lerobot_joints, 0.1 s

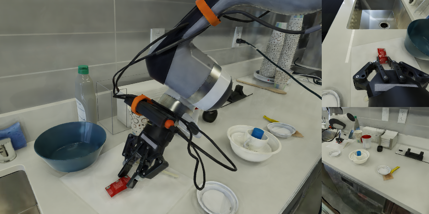R joints 3 27 16 -121 64 144 53, 537 292 20, 1 67 -75, 100 0 1, 35. Camera 221 490 396, 66 -61 -44, -65 -76 6
{"j1.pos": 3.5, "j2.pos": 27.3, "j3.pos": 15.8, "j4.pos": -121.4, "j5.pos": 64.0, "j6.pos": 144.0, "j7.pos": 52.7, "grip.pos": 40}

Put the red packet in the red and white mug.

{"j1.pos": 4.7, "j2.pos": 16.0, "j3.pos": 13.1, "j4.pos": -124.0, "j5.pos": 54.6, "j6.pos": 138.2, "j7.pos": 65.3, "grip.pos": 22}
